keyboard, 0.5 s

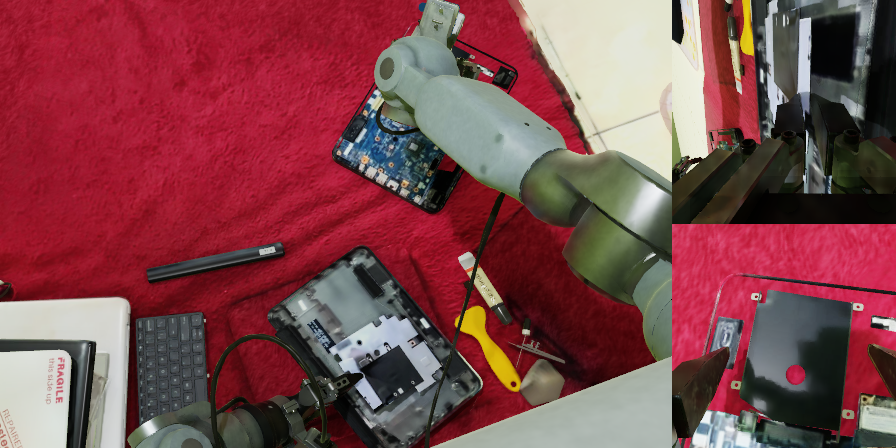R 157 1150 642, 20 83 53, 94 0 -35, 90. L 26 1139 152, 70 57 42, -45 82 -36, 8. Camera 1186, 0 95 31, 100 0 0

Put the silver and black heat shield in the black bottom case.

L> w1 x8
